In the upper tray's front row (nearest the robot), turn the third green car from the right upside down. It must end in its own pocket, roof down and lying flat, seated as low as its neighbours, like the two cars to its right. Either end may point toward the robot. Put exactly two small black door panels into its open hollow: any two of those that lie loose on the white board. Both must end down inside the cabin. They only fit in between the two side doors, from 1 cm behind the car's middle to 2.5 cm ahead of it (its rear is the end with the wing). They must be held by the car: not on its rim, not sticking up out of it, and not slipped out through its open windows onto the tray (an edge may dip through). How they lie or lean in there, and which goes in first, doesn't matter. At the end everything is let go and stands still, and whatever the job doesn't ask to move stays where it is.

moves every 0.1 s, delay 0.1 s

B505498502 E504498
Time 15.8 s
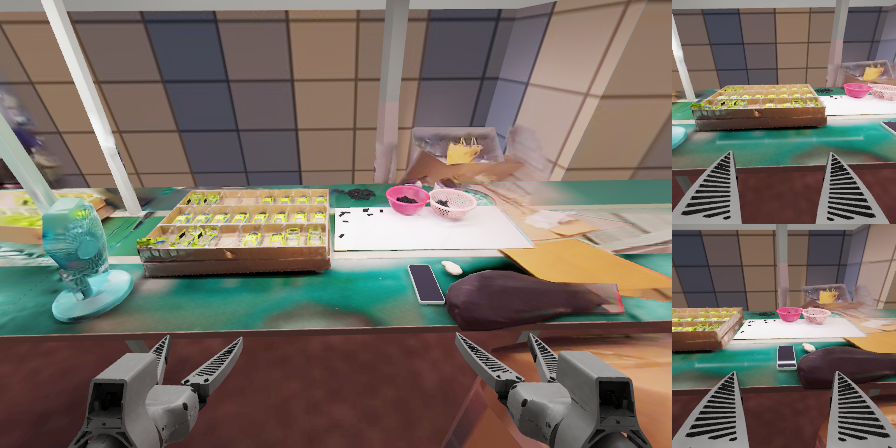C534 R571609328503537593600500497119e547558167 L440611329500537593600504498119e436555167 E500533

B510497507
B515496510
B518494512
B520494513
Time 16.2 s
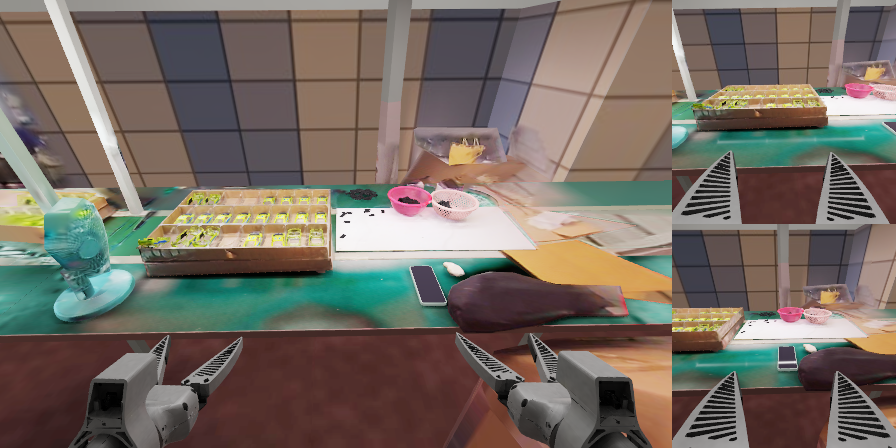C534 R570609329503537593600500497119e548558168 L440611329500537593600504499119e437555167 E500533

B521493513
B521493513
B522493513
B522493513
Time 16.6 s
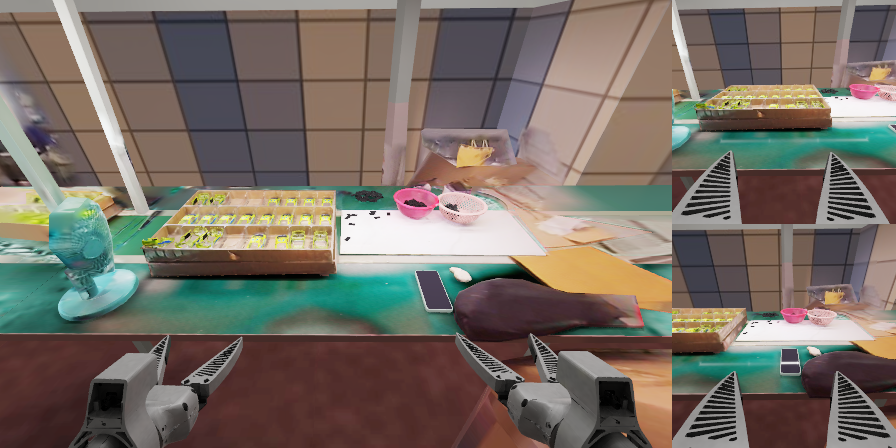C533 R566607326501537593600500499119e546556165 L435609324498537593600504500119e435553162 E500533

B522493513
B522493513
B521493513
B521493513
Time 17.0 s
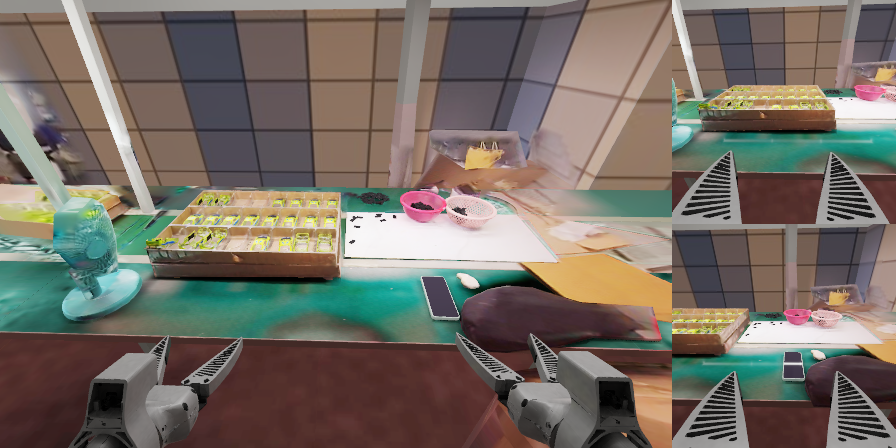C533 R572610327500537593600500500119e553559166 L441612324497537593600504501119e442556162 E500533

B521493513
B521493513
B522493513
B522493512
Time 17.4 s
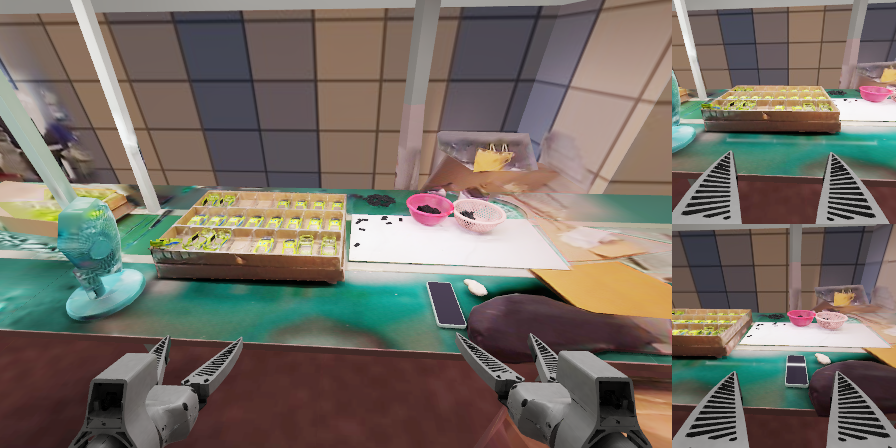C533 R567610331502537593600500498119e546559169 L436612330499537593600504500119e435556167 E500533

B522493512
B522493513
B521493513
B521493513
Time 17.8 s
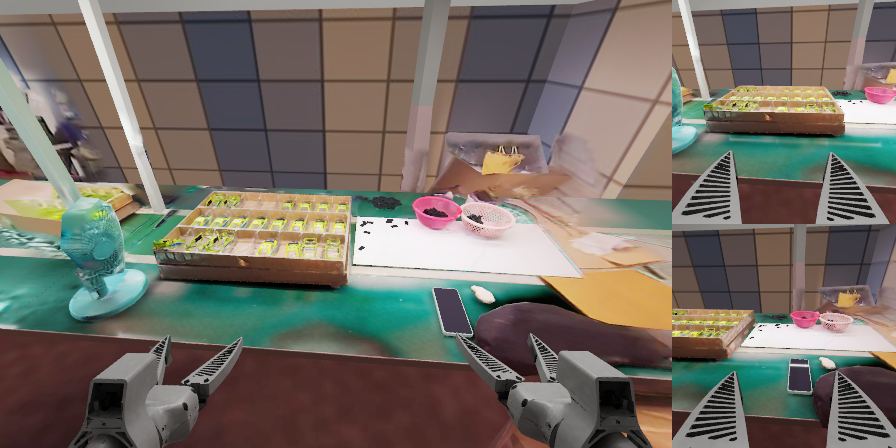C533 R570612327502537593600500498119e550561165 L440614326498537593600504500119e439558163 E500533

B521493513
B521493513
B521493513
B521493513
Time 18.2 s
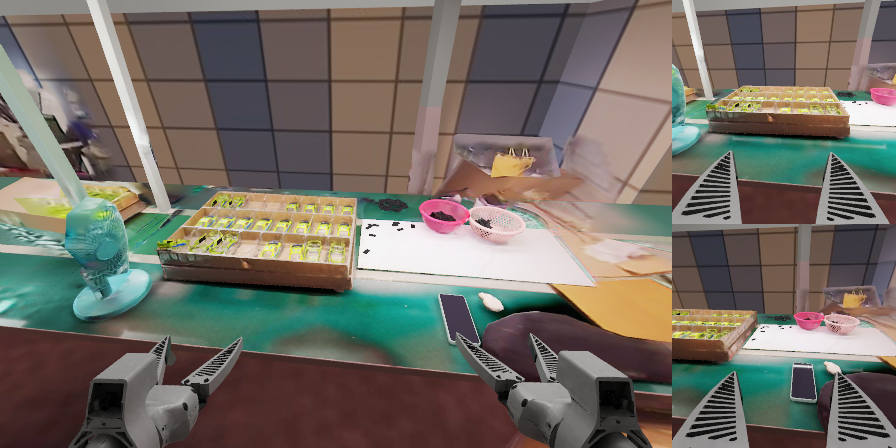C533 R571611328502537593600500498119e551560166 L441613327499537593600504500119e440557164 E500533

B521493513
B522493513
B522493513
B522493513
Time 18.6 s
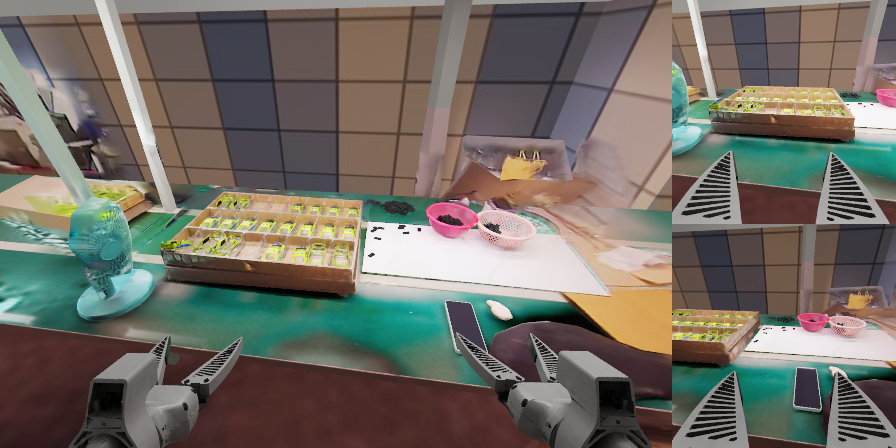C533 R571612329501537593600500499119e551561167 L440614326498537593600504501119e440558164 E500533

B522493513
B521493513
B521493513
B521493513
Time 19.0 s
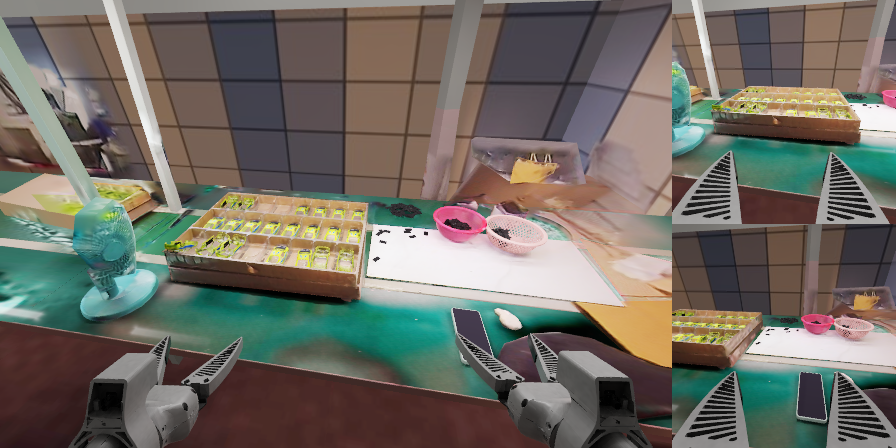C533 R569610332502537593600500498119e548559170 L438612330498537593600504500119e437556168 E500533

B521493513
B521492512
B521492513
B521492513
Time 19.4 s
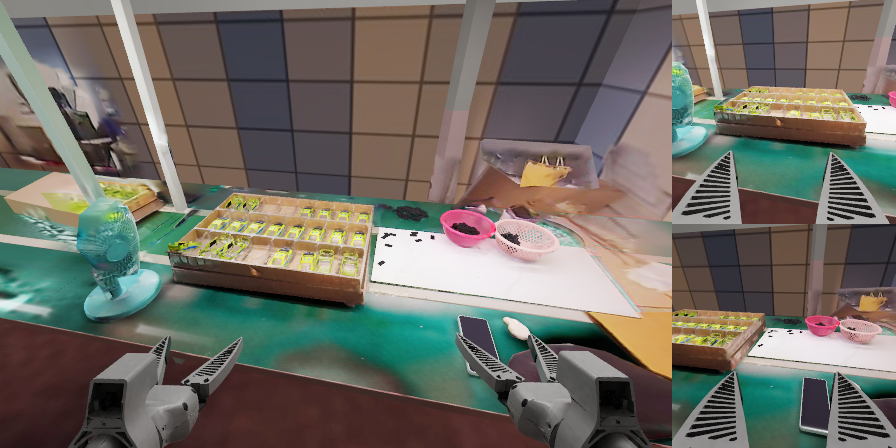C533 R571610328502537593600500498119e550559166 L440612326499537593600504500119e439556164 E500533

B521493513
B521493513
B521493513
B521493513
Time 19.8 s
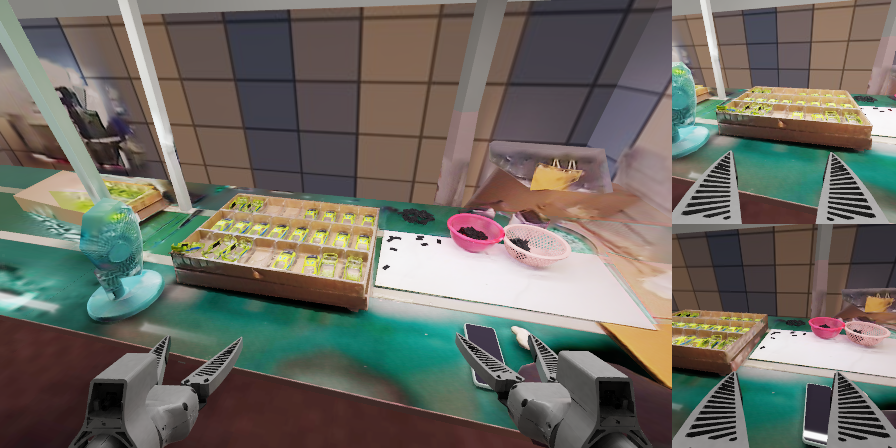C533 R572611328501537593600500499119e552559167 L441612326498537593600504501119e441556164 E500533

B522493513
B522493513
B522493513
B521492513
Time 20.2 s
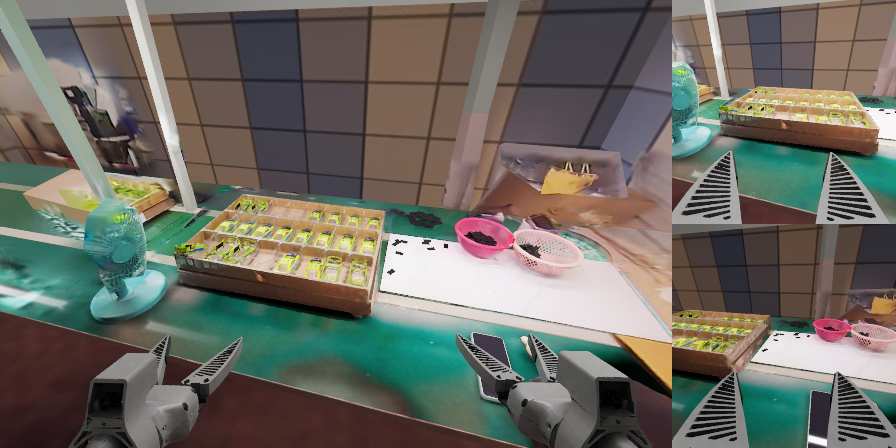C533 R571608327502537593600500498119e550557166 L440610326498537593600504500119e439554163 E500533

B521492513
B521492513
B521493513
B521493513
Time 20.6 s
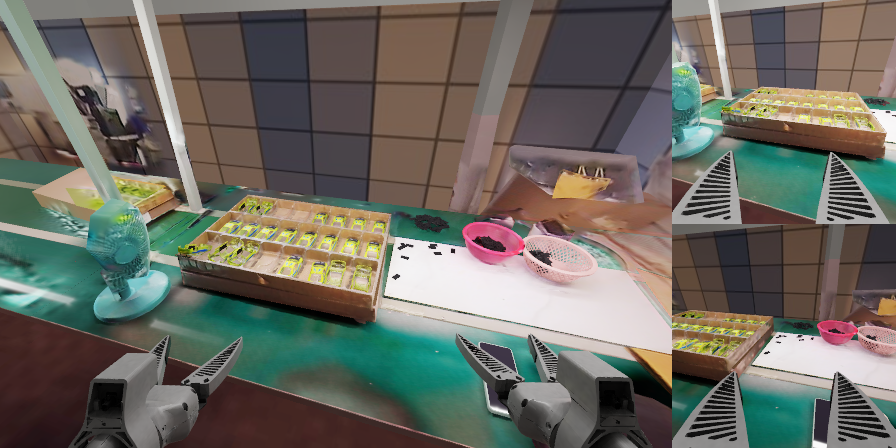C533 R572610329502537593600500498119e551559167 L441612327498537593600504500119e440556165 E500533

B521493512
B521493513
B521493513
B521493513
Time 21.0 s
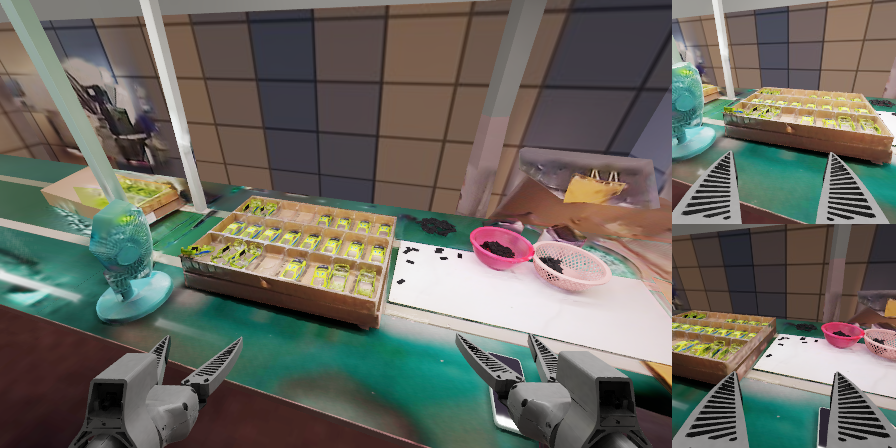C533 R570605327501537593600500499119e550554165 L439607325498537593600504500119e439551162 E500533

B521493513
B522493513
B522494513
B522494513
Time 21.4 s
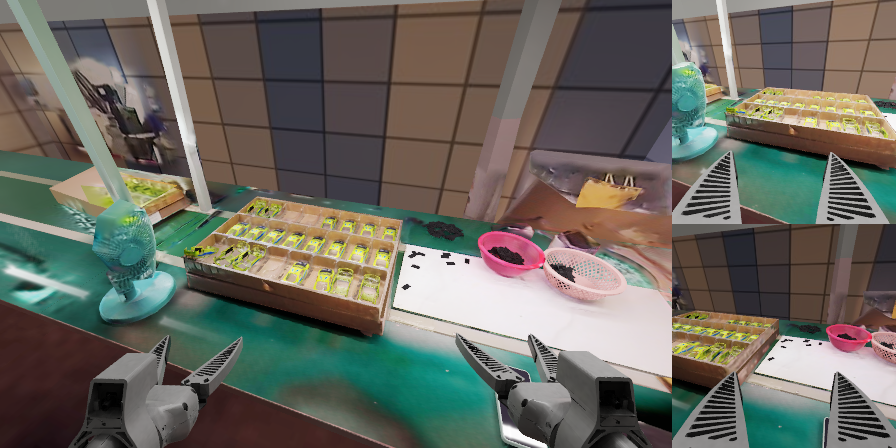C533 R572609332500537593600500500119e554558170 L441611328497537593600504502119e443555166 E500533

B522494513
B522494513
B522495513
B522495513
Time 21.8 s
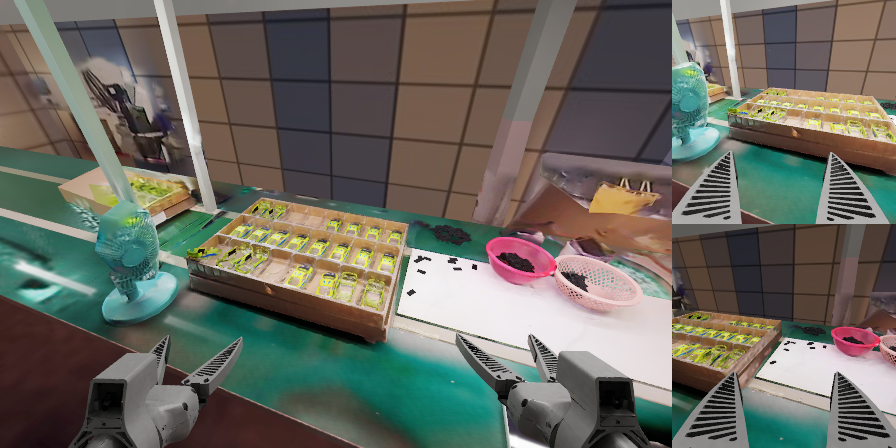C534 R572613326501537593600500499119e553562165 L442615324498537593600504501119e442559162 E500533

B522495513
B522495513
B522495512
B521495513
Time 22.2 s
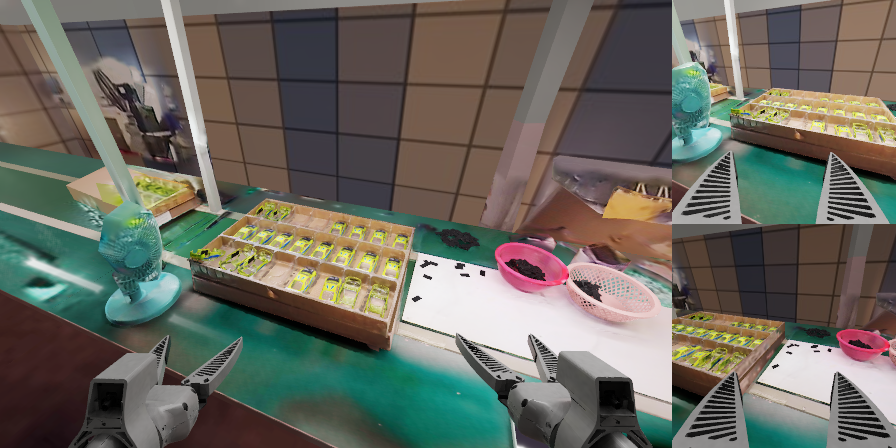C533 R571613330501537593600500499119e551562168 L440615327498537593600504501119e441559165 E500533

B521494513
B521494513
B522494513
B522495513
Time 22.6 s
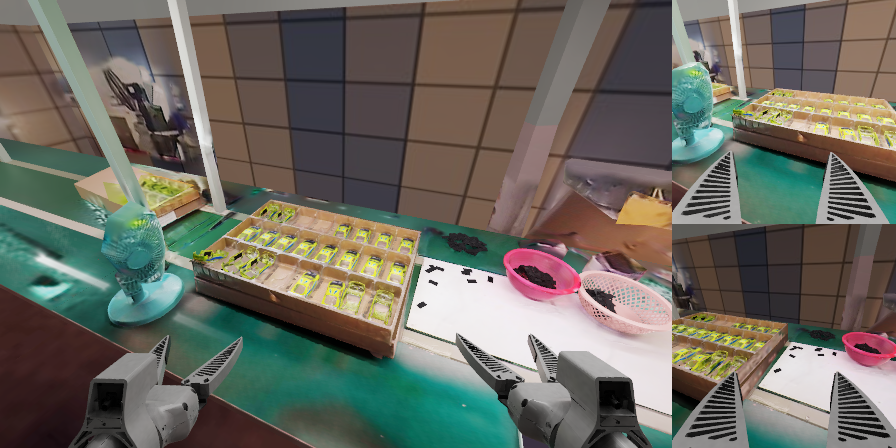C533 R571611331501537593600500499119e550560169 L440613329498537593600504500119e439557166 E500533

B522495513
B522495513
B522495513
B522495513
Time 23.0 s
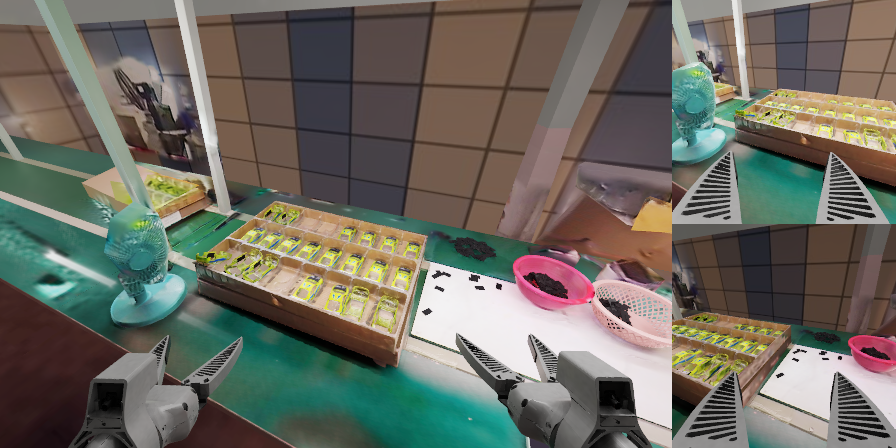C533 R571611329502537593600500498119e550559167 L440612328499537593600504500119e439556165 E500533

B522494513
B522494513
B522494513
B522495513
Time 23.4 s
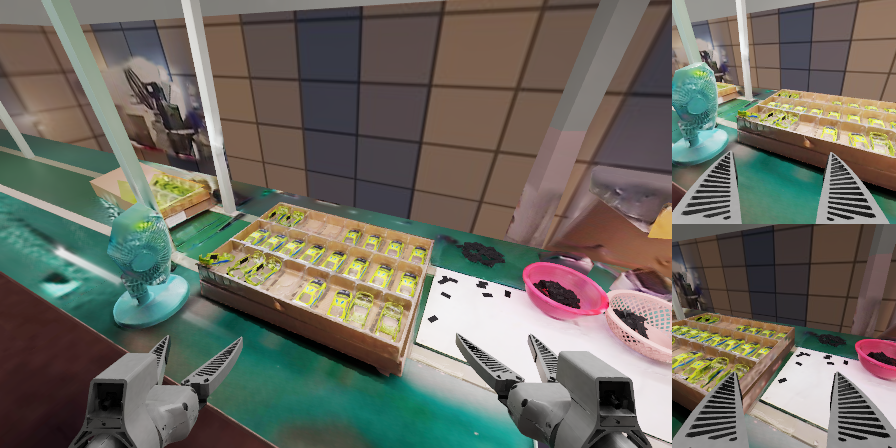C534 R571614326502537593600500498119e550563164 L440616324499537593600504500119e439560162 E500533

B522495513
B522495512
B522495512
B522494513
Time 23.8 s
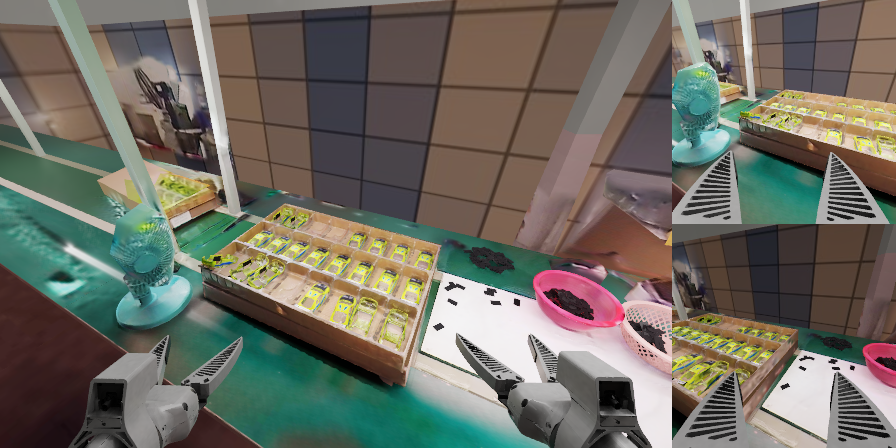C533 R570609327502537593600500498119e550558165 L440611325499537593600504500119e439555163 E500533

B522494513
B522494513
B522494513
B522495513
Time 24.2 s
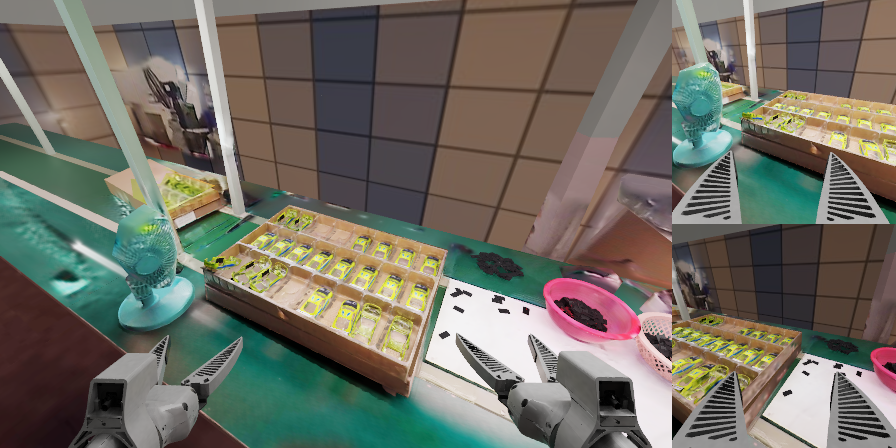C533 R570611328501537593600500499119e551560166 L439613325497537593600504501119e441557162 E500533

B522495513
B522495513
B522494513
B517495509
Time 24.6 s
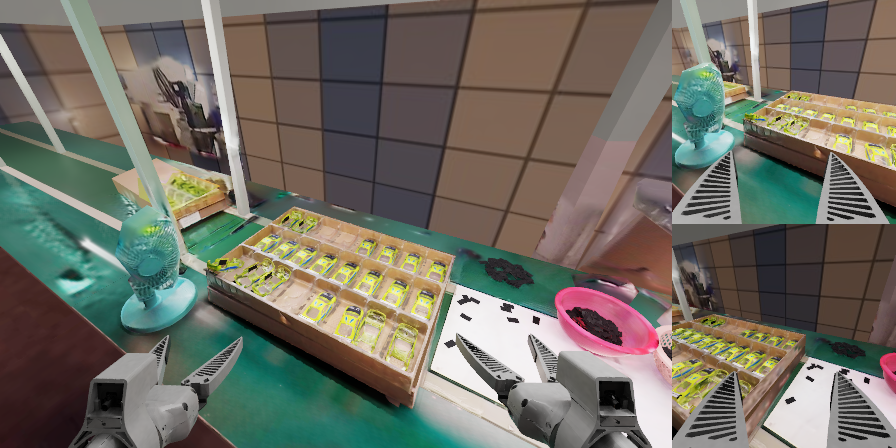C533 R568610328502537593600500498119e547558166 L437611326499537593600504500119e436556164 E500533

B512497505
B508498503
hold
hold
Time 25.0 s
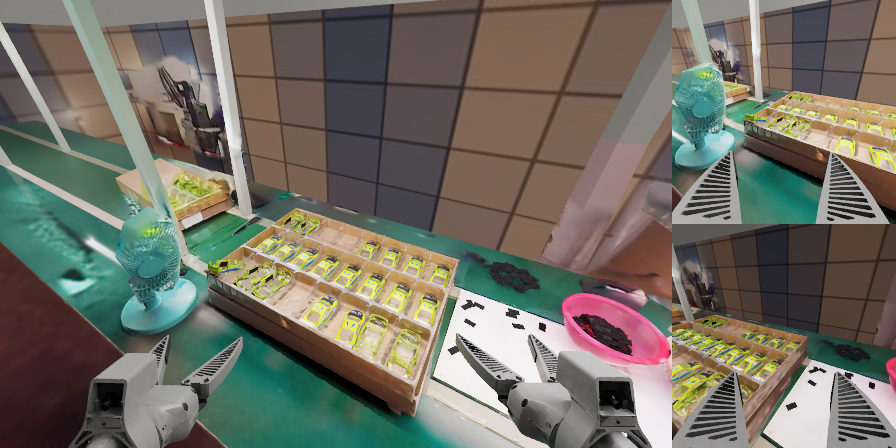C533 R567608329502537593600500498119e546556167 L436609327498537593600504500119e436553165 E500533

hold
hold
hold
R497502506498496499460
R494504511497492499460
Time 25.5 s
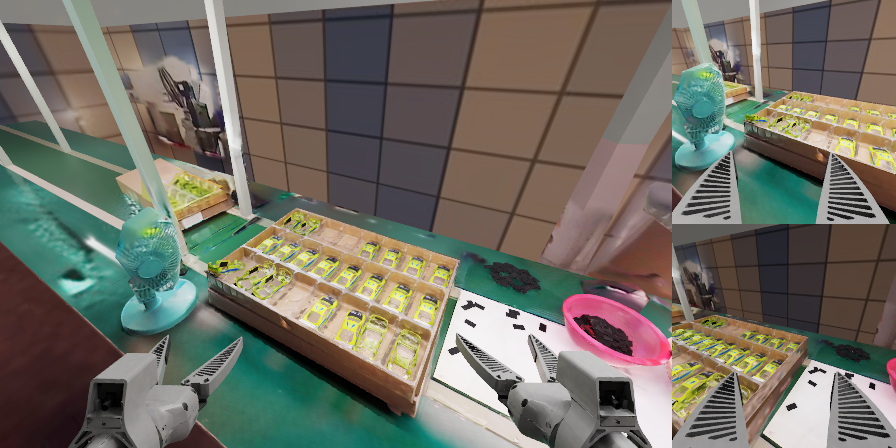C532 R573611329500538593600499500110e555562168 L442613326497537593600504501119e443557163 E500533

R484506525494482498460
R478508536491474496485
R470507551489465494493
R467508560488459493500
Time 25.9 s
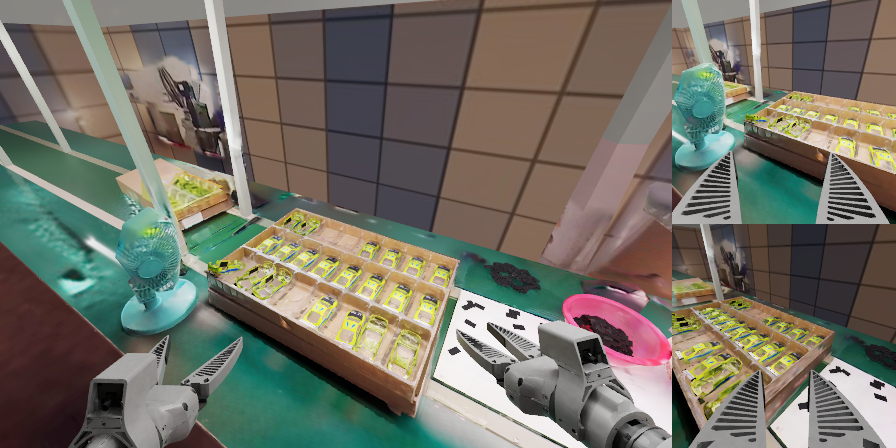C532 R566617337476549584596498528059e573582184 L442613326497537593600504501119e443557163 E500533

R471506559489459488500e622520647
R477503554492460484500e605478636
R477505539496462478500e581455611
R483502530501465474500e558444593
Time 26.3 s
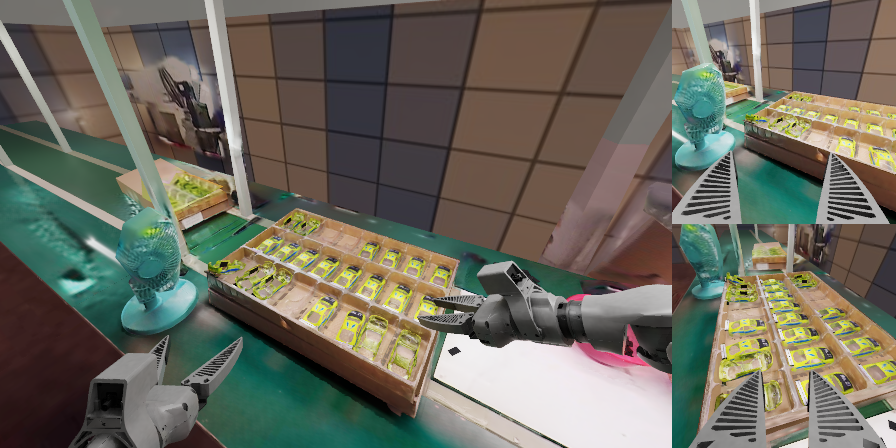C532 R549624353445565552566495575059e611592232 L442613326497537593600504501119e443557163 E500533

R482500521506466471500
R483497520510466470500
R482491521512467471500
R478489522512467471500e485478574
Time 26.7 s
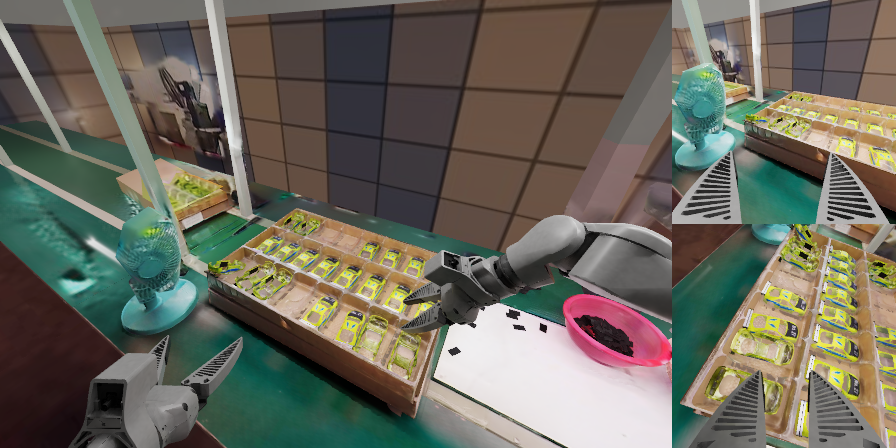C532 R539631354453584529518478596059e624574263 L442613326497537593600504501119e443557163 E500533

R472488522512465471500e474482576
R466487522511463471500e466481576
R465487523511463472500e464465577
R464486523511465474500
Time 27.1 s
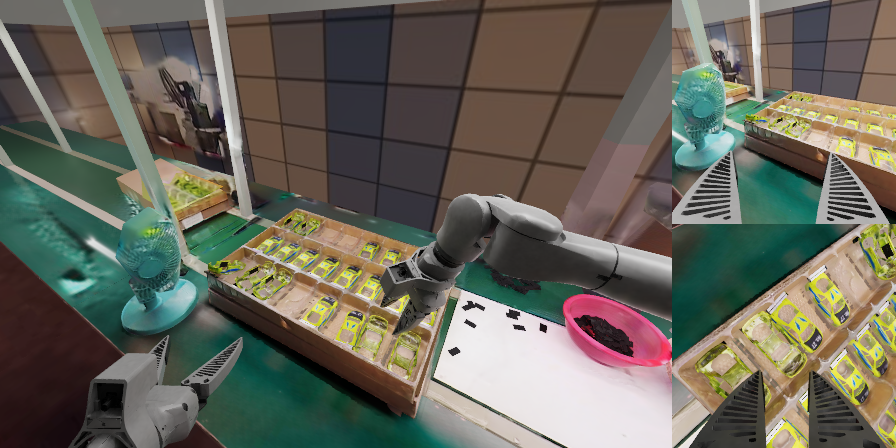C532 R530636355477595519463473589059e615567288 L442613326497537593600504501119e443557163 E500533

R468486524511467474500
R466487522510467475500
R467488521510470477500
R470492515508473479500
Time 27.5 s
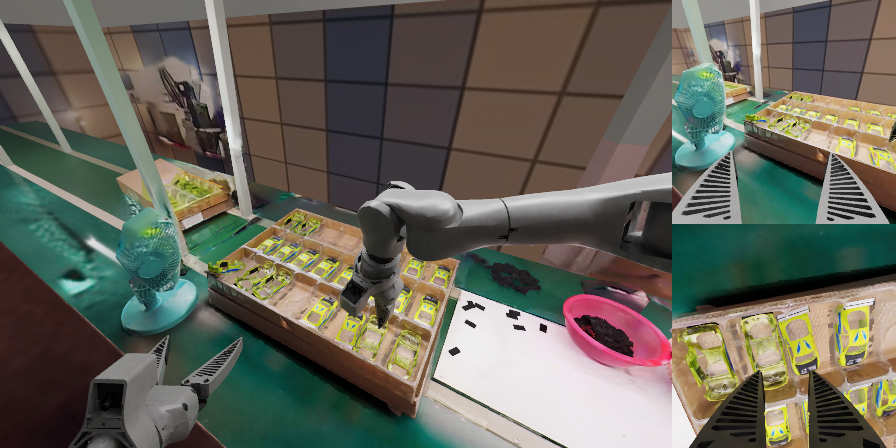C532 R519638358502597524420487558059e598549311 L442613326498537593600504501119e443557163 E500533

R478494509505481486500
R486495505503489492500
R496499502501496496500e487483506
Re494487503
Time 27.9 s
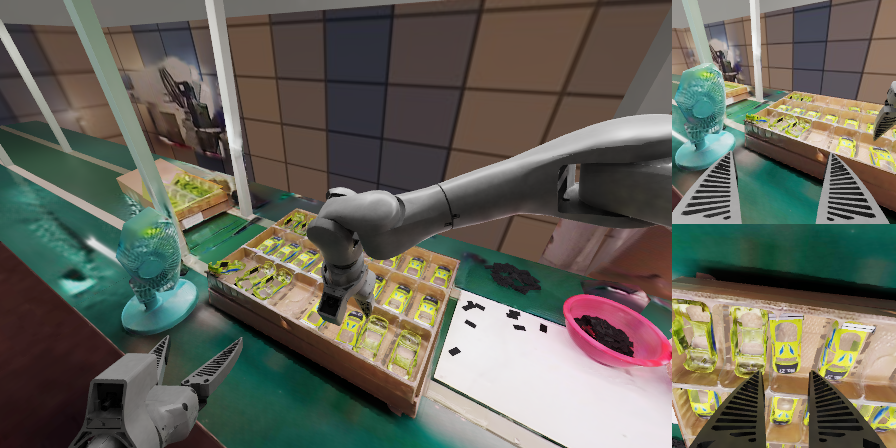C532 R512637361512594532407499538059e583538320 L442613326498537593600504501119e443557163 E500533

R498496505
R500498503
hold
hold
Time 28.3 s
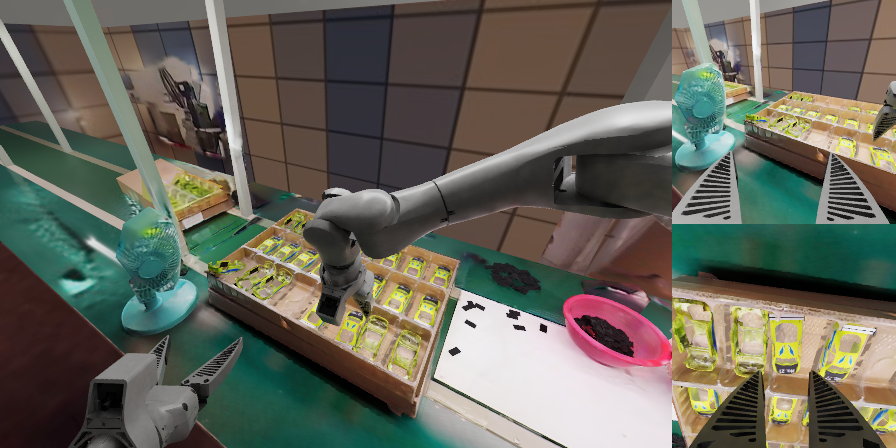C532 R512637361513594532407500537059e581536320 L442613326498537593600504501119e443557163 E500533

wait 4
R499505500
R498509501
R497518500500499500500e493496502
R496524501e490495503
R496523503
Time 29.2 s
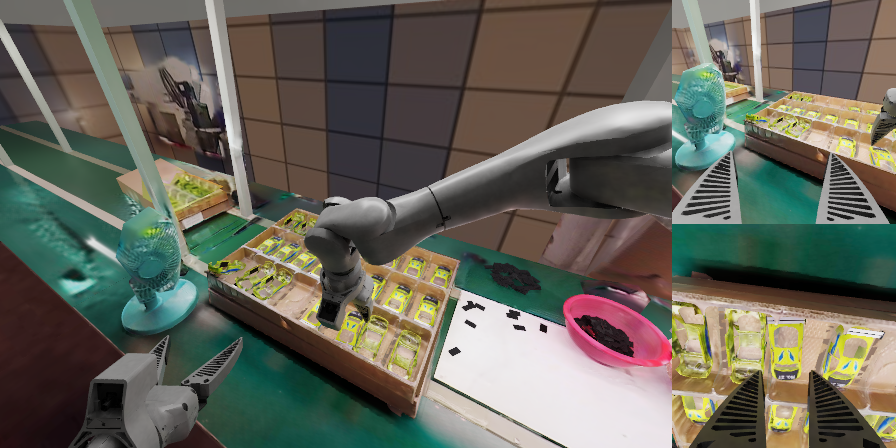C532 R512642361513594532407500537059e580536320 L442613326498537593600504501119e443557163 E500533

R497524501
R499522498
R498516499e491494502
R499510500e490487503
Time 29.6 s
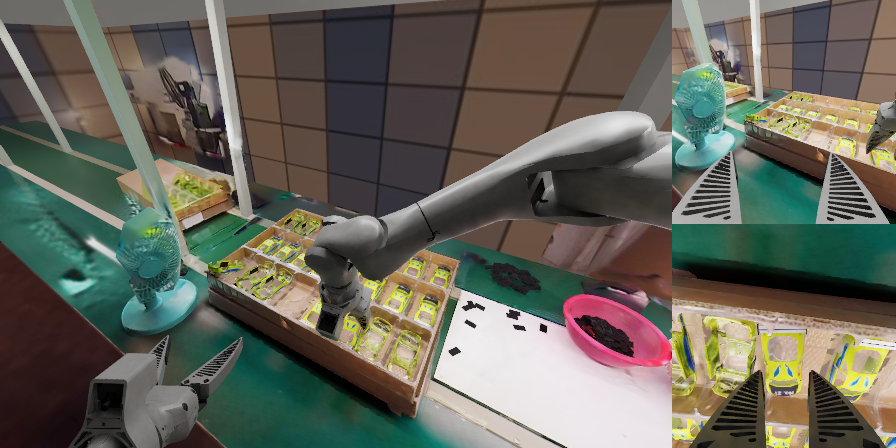C532 R511651362513594532407500537059e577538321 L442613326498537593600504501119e443557163 E500533

R497501503
R498500502
hold
hold
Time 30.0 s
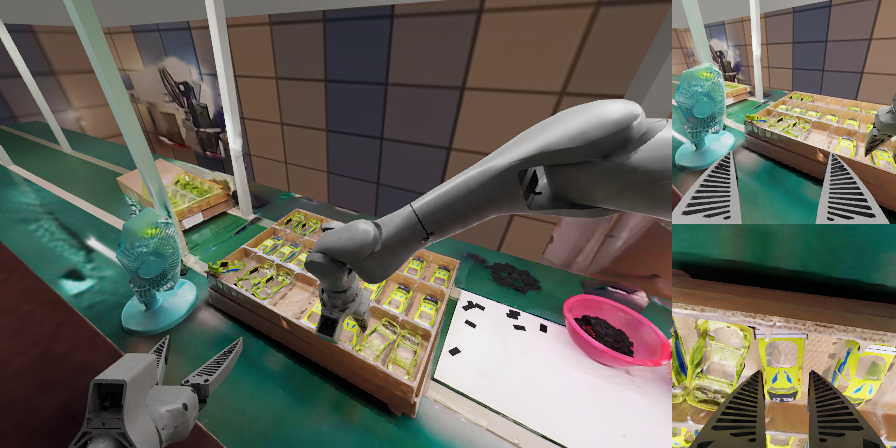C532 R511652362512594533407500537059e575535321 L442613326498537593600504501119e443557163 E500533

hold
R500501499500499500495
R500500500500499500495
R499500500500499500490
R499500500500500500490
R499500500500500500490
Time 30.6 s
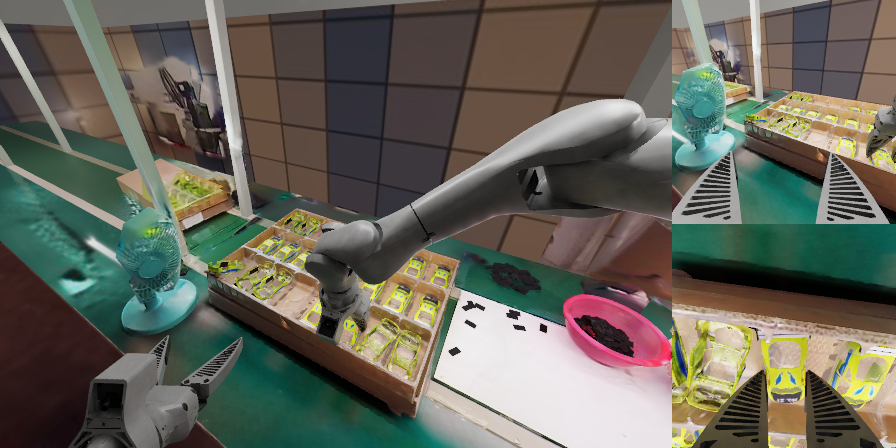C532 R511652362512594533407500536050e575535321 L442613326498537593600504501119e443557163 E500533

R500500500500500500490
R500500500500500500495
R500500500500500500495
R500500500500500500495
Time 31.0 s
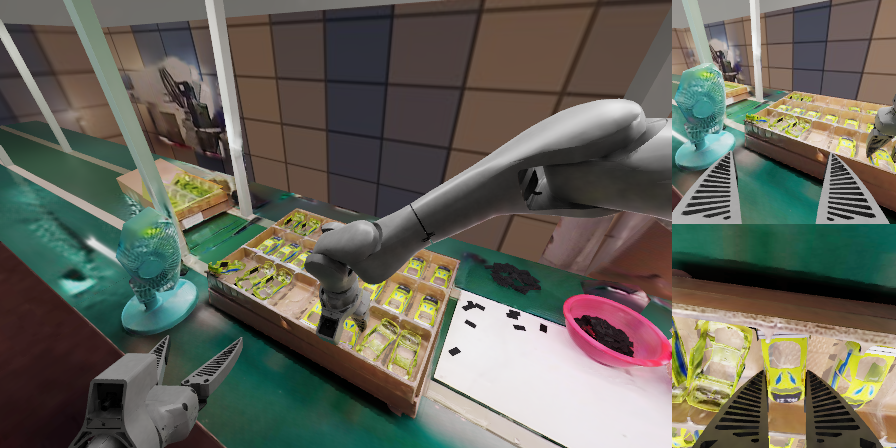C532 R511652362512594533407500536050e575535321 L442613326498537593600504501119e443557163 E500533

R500500500500500500505
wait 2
R500498501 L500501500500500500460
R500496502 L500501500500500500460
R500489503 L503499503501502501475
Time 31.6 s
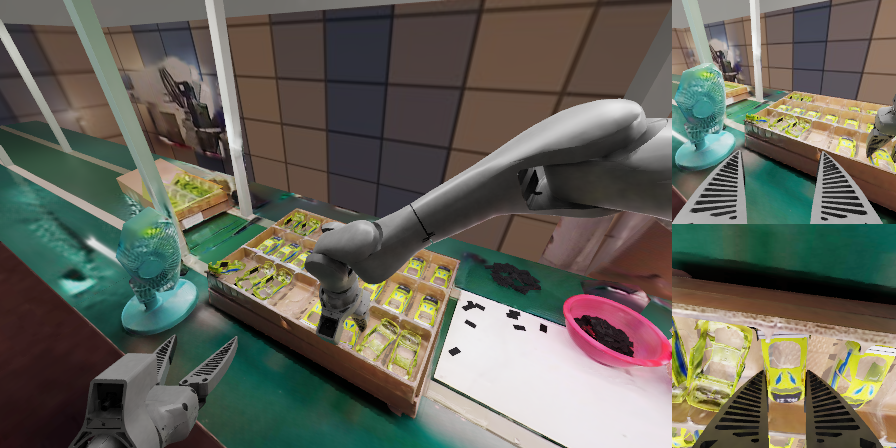C532 R511652362512594533407500537050e575534321 L442613326497537593600504501087e442557164 E500533

R500483503e498478502 L505498505503504502500
R500470502e499468501 L513495513507510504500
R499458505 L519494518510514505500
R499453506500500505500 L526491525513519507500
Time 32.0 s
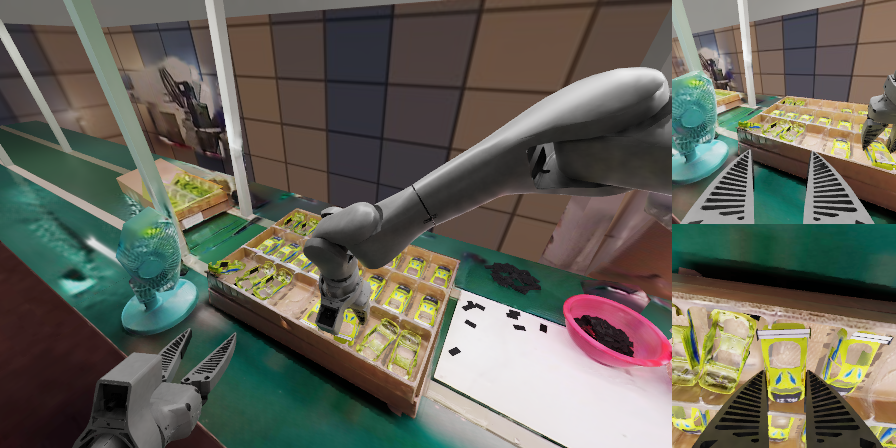C532 R510643363512594532407500536050e576527321 L445612329505532595599508492074e439560166 E500533

R500453506498501510500 L530489529515522509500
R499456511496503520500 L532487531516523509500
R498460516495504528500e569494473 L532486531517523509500
R500466518494506534500e574511464 L531486530516522508500
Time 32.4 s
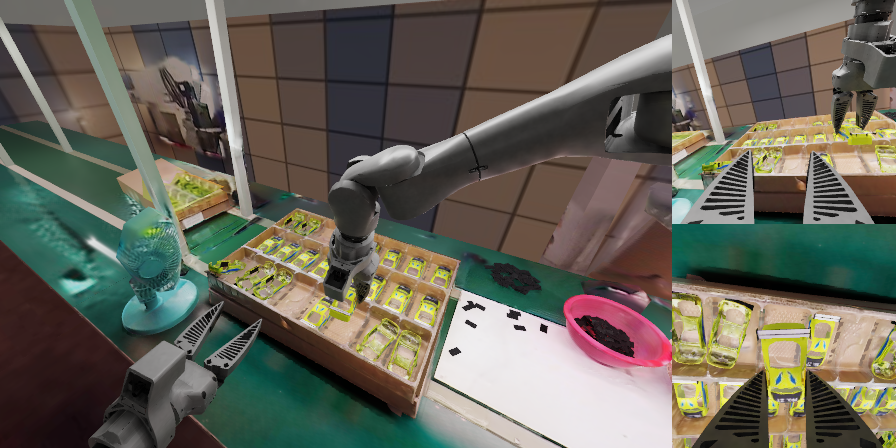C532 R508626365493596528409483538050e591520317 L457609339531515594591523466074e426571177 E500533

R499468520493506536500 L529486529515521508500
R501471519492507539500 L528486530516522509500
R500472520492507541500 L529485531517523509500
R501474519491506539500 L530484532517523509500
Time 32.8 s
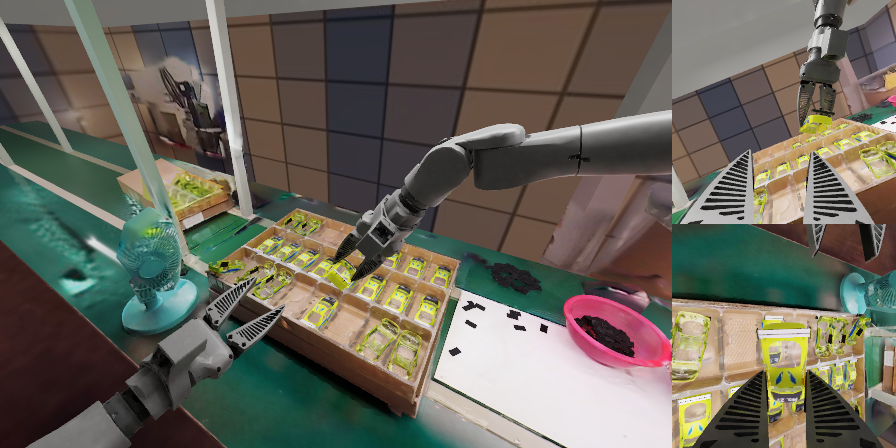C532 R505612373447582522432444547050e614528303 L469605349557502582574542447074e413584198 E500533

R502476517491506536500 L529483533518523509500
R501483512494504528500e504536489 L528483533518522509500
R501490508495503520500e499531494 L526482534518522509500
R500499502496502511500 L521482530515518508500
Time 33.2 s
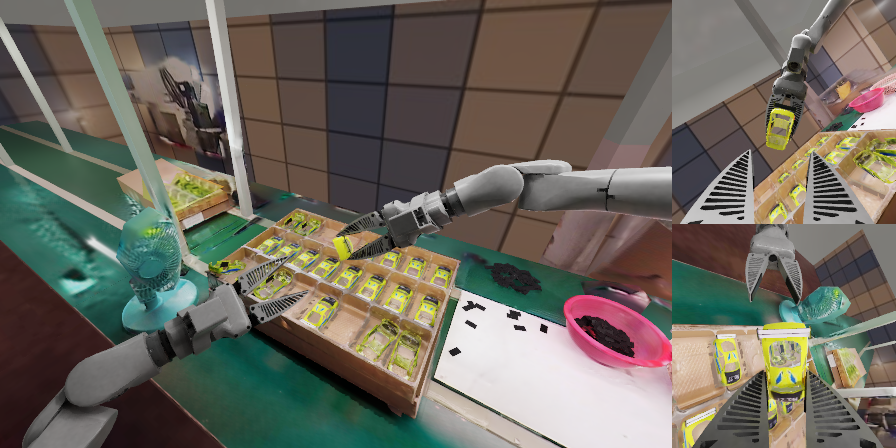C532 R504601380418553520465425556050e620541296 L483603359581495558548562438074e405591229 E500533

R500502500498501505500 L514482528513514507500
R498498500 L510486519510510504500
R498498501 L505488515507506503500
R497497501 L503493508503503501500
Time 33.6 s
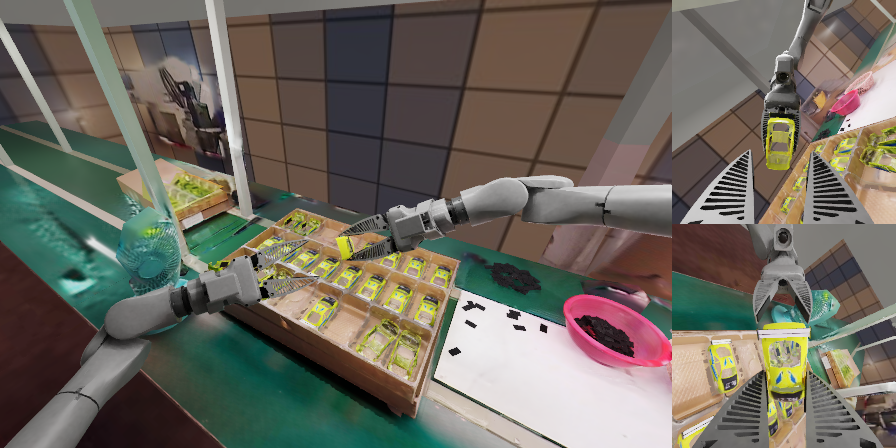C532 R505602380415548519470424558049e620545296 L489599367591495541531574440074e404590254 E500533

R498496500 L501495504
R499498500 L500498501
hold
hold
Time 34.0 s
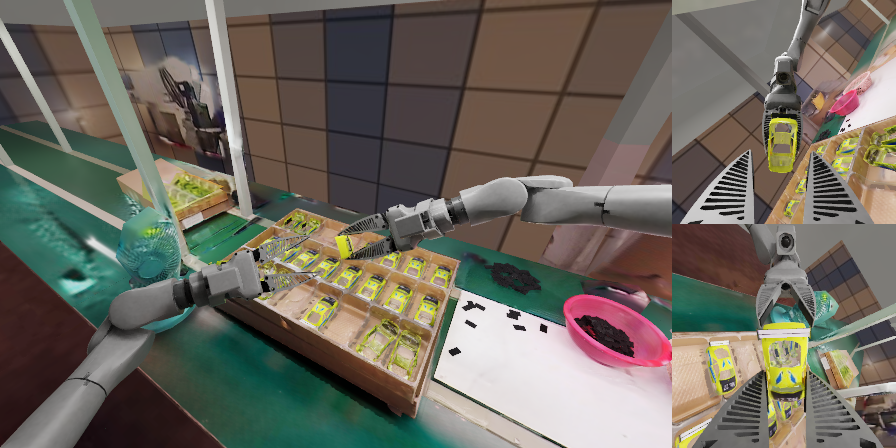C532 R504601380414548519471424559049e619545296 L489598369592495540530575441074e405589258 E500533

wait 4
L504500501501500500500
L508500502
L517500506503499501500
L524498509503499501500
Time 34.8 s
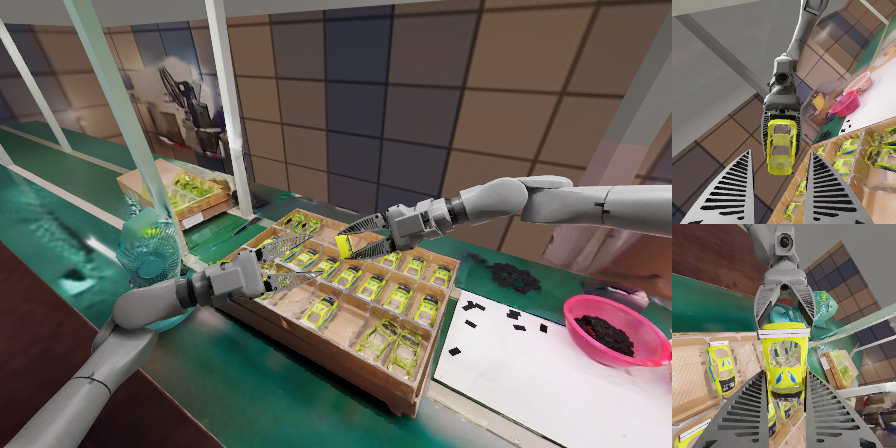C532 R504601380414547519471424559049e619545296 L491598369592495539529576442074e406590259 E500533

L528496511
L528496512
L523497511
L518497509
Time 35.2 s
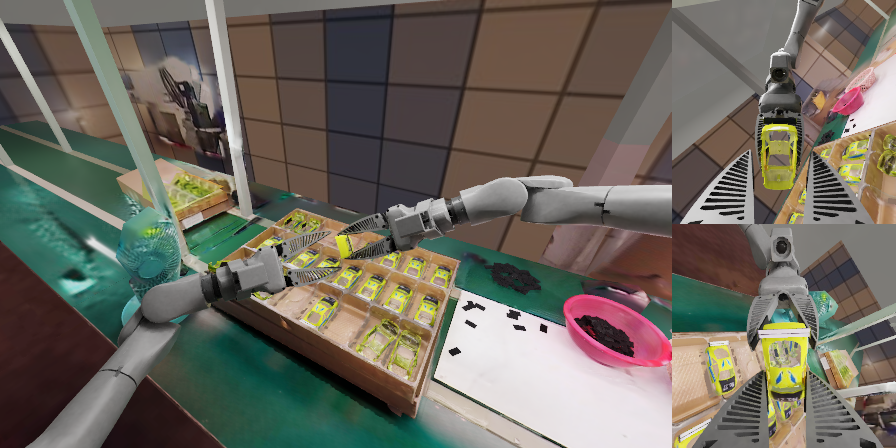C532 R504601380414547519471424559049e619545296 L502597373592495539529577443074e410593262 E500533

L510498506
L505498504
L502500503
L501500502
